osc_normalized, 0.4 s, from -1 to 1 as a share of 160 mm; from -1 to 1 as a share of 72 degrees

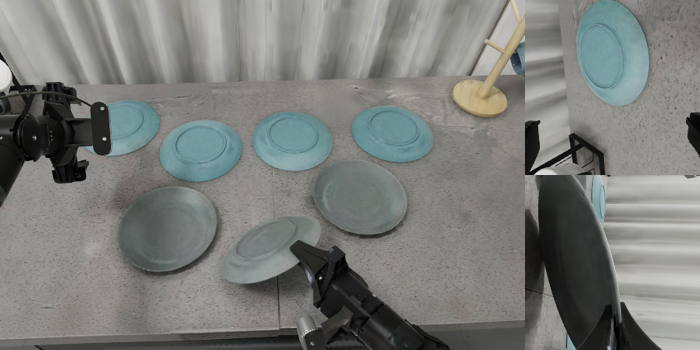R 287 -72 116, 79 61 -11, 8 8 99, 3. L 521 308 151, 73 4 -68, -68 -4 -73, 98. Camera 13 -5 657, 62 -2 -78, -3 -100 0

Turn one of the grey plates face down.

[0.000, 0.003, -0.004, -0.005, 0.000, -0.005, 1.00, 0.000, 0.000, 0.000, 0.000, 0.000, 0.000, -1.00]
